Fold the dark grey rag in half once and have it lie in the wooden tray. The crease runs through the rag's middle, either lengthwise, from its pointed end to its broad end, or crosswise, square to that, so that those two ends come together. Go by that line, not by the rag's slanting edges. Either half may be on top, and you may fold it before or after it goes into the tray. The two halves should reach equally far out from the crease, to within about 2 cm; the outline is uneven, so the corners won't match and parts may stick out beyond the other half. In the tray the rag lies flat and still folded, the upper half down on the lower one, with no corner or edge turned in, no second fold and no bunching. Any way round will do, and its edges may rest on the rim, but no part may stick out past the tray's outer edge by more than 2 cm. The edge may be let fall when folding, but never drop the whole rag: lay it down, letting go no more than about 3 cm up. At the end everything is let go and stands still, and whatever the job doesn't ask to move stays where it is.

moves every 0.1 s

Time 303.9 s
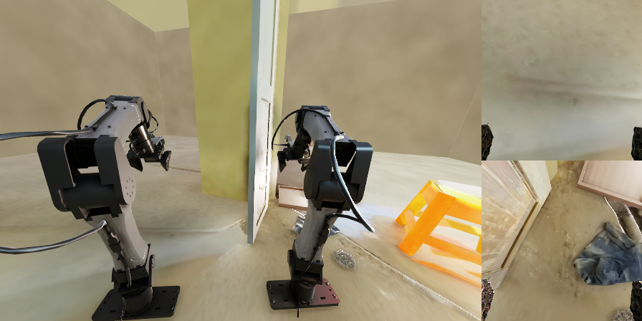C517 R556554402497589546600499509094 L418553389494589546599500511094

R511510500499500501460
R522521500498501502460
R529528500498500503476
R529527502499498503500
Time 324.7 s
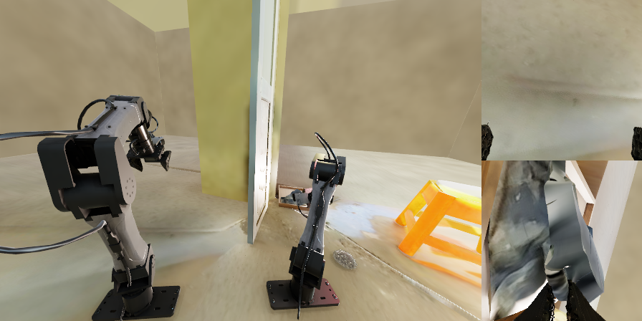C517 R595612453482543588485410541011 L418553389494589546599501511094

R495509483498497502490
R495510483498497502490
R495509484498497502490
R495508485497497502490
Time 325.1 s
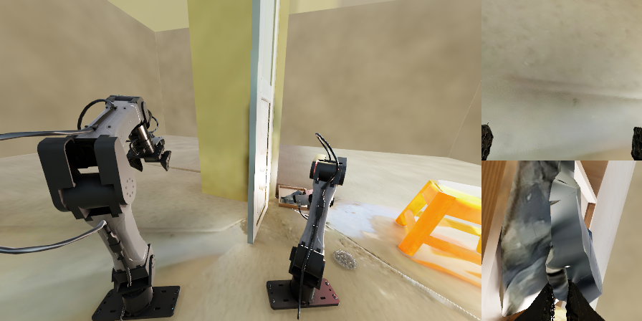C517 R595613452482542589485410540010 L418553389494589546599501511094

R495507487497497502490
R494506488497497502490
R495505490497497502491
R496505490497497501490
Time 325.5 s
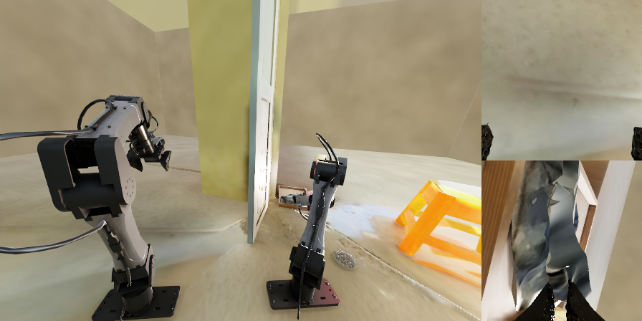C517 R595614451481542589486410540010 L418553389494589546599501511094

R496505491497498501490
R496505491497498501491
R496505491497498501491
R496505491497498501491
R496505491497498501491
R496505491497498501491
R496505491497498501491
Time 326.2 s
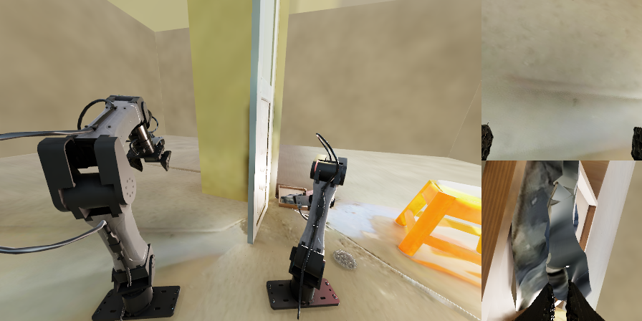C517 R595614450480542588485410540010 L418553389494589546599501511094

R496505491496498502491
R496504492497498502491
R496502494497499502491
R494501495498499502491
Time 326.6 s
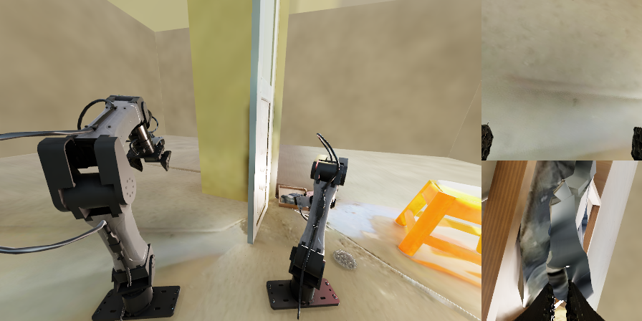C517 R595615449480543588484410541010 L418553389494589546599501511094

R494501496498499502491
R494501496498499502491
R494500496498499502491
R494500496498499502491
R494500496498499502491
R494500496498499502491
R494500496498499502491
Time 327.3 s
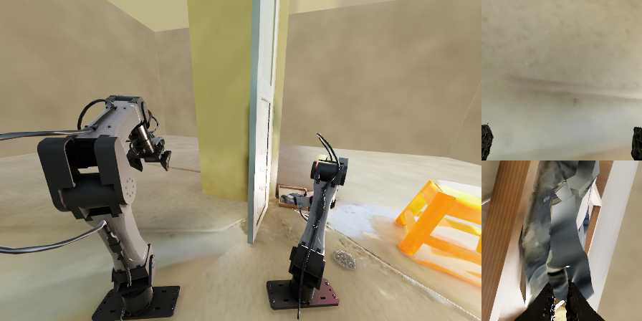C517 R595615449480544588485410541010 L418553389494589546599501511094

R495499497
R496499498
R497500499
R497500499
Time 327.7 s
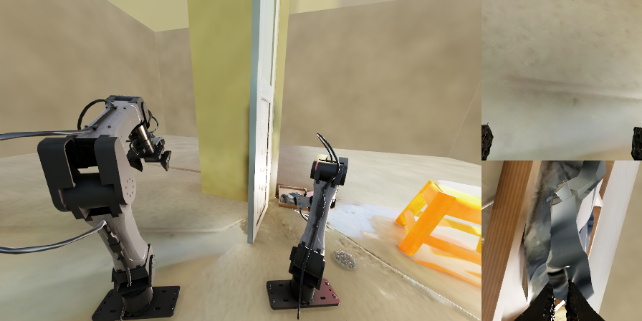C517 R595615448480544587485410542010 L418553389494589546599501511094

R497499499
R498499499
R498499500
R498498500
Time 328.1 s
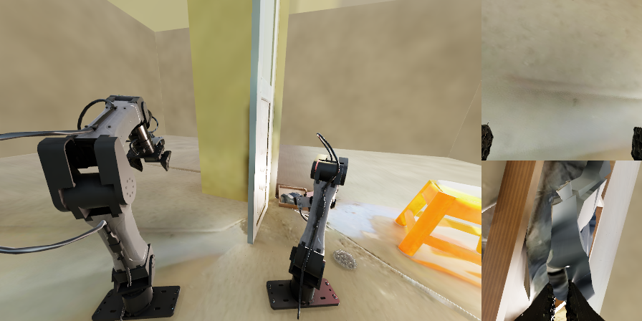C517 R595615448480545587486411542010 L418553389494589546599501511094

R498498500
R499498500
R499498500
R498497501
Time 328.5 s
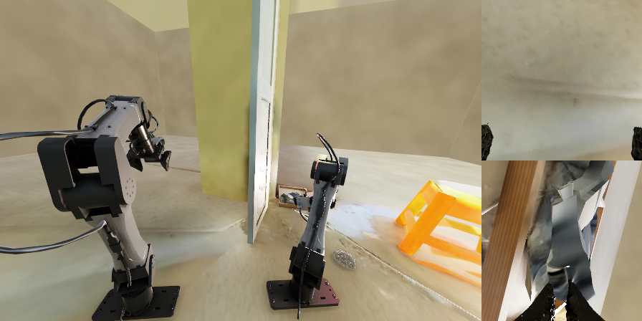C517 R595616448480545587486411543010 L418553389494589546599501511094

R498497501
R498497501
R499497501
R499496501
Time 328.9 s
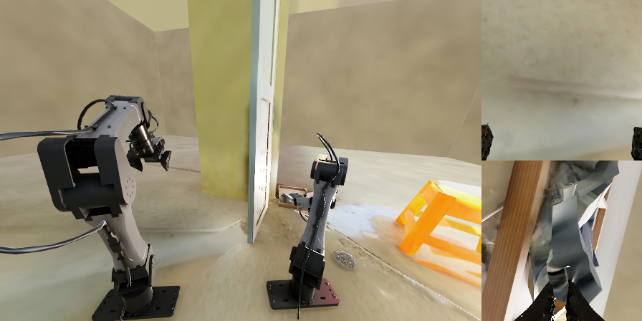C517 R594616448480546587487411544010 L418553389494589546599501511094

R500495502
R500495502
R501495502
R501495502
R501495502
R500495502
R500495502
R501495502502499499524
R501495502502499499524
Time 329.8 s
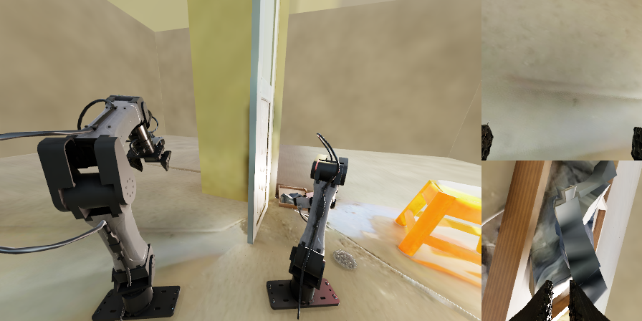C517 R594617447478546586487411544023 L418553389494589546599501511094

R501495502502500499518
R504494504502501498500
R506493505502501497500
R507492506503502496500
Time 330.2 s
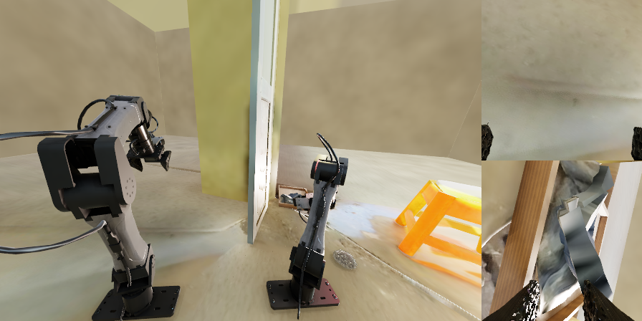C517 R592617446476546585489411545032 L418553389494589546599501511094

R507492506503502496500
R508491507504502495500
R511487498504502496500
R513483490504502496500
R512476482502503495500
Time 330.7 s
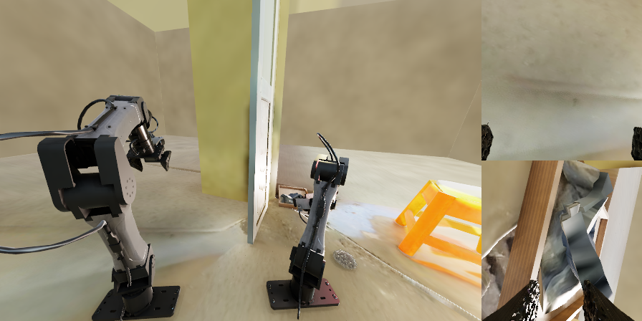C517 R592617444475546585489411545032 L418553389494589546599501511094

R515471479502506496500
R512476487502505496500
R511485496502504496500
R509495501501503497500
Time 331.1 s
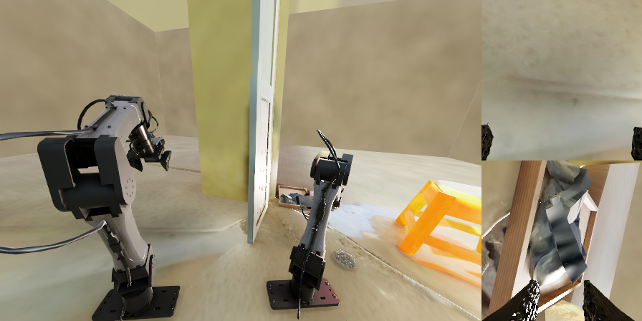C517 R593610439478545586489411544032 L418553389494589546599501511094

R508499501501502497500
R509498502501502497500
R510497503502502497500
R510496503502503496500
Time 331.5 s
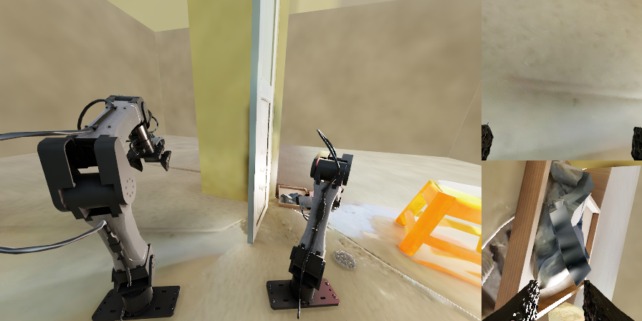C517 R593611439477546586490411545032 L418553389494589546599501511094

R511496504502503496500
R511496504502503496500
R511496504502503496500
R511496504502503496500
R511496504502503496500
R511496504502503496500
R511496504502503496500
R511496504502503496500
R510496504502503496500
R509496504502502496500
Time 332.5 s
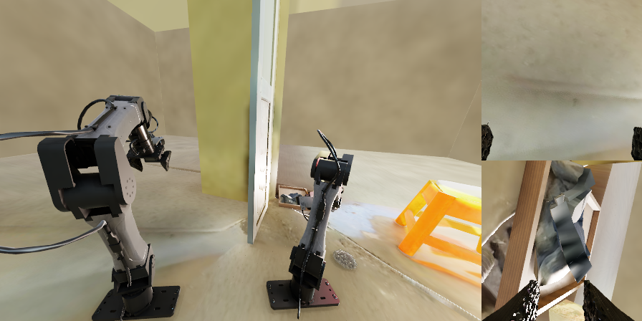C517 R593611439478546586490411545032 L418553389494589546599501511094

R507496504502502497500
R506496504502501497500
R506497504501501497500
R505497504501501497500
R505497504501501497500
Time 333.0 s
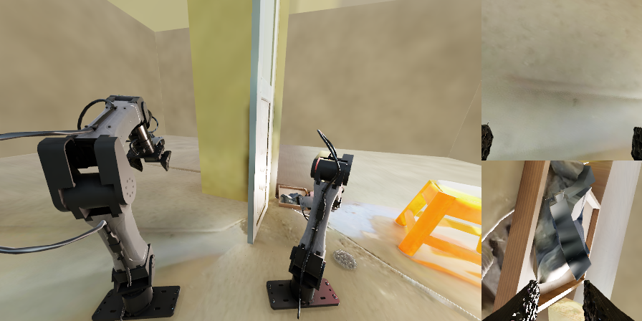C517 R594610439479546586490411545032 L418553389494589546599501511094

R505497504
R505497504
R505496504
R504496504
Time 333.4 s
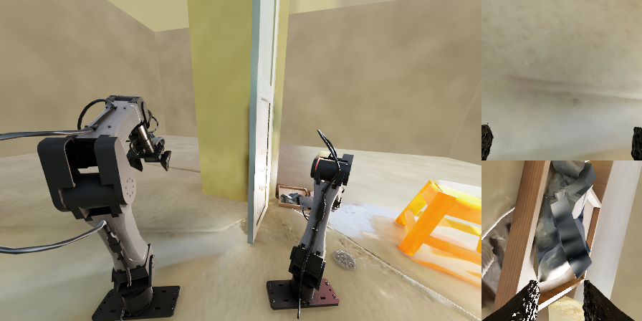C517 R594611439480546586490411545032 L418553389494589546599501511094

R503496504
R503496503
R503496503
R501491504496503499500
R498485506490505499500
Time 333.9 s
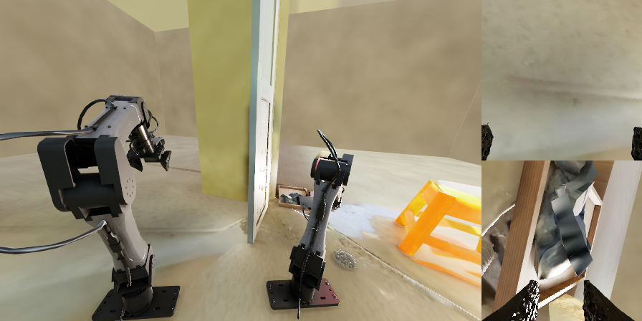C517 R595610439482548586490412547032 L418553389494589546599501511094

R495480506484508501500
R491477504481509503500
R488482500478511506500
R489490496475513509500
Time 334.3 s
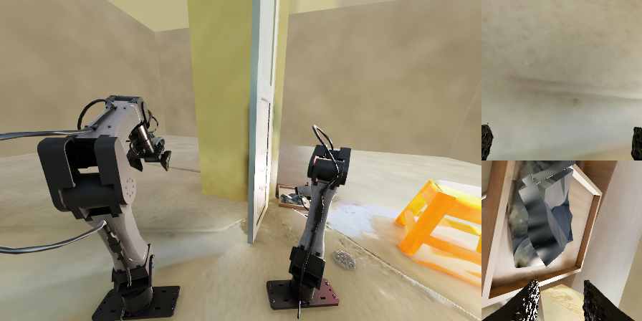C517 R595601443489558580491419558032 L418553389494589546599501511094

R488495493474514512500
R487494492474514513500
R487494491474515515500
R486495490474515516500
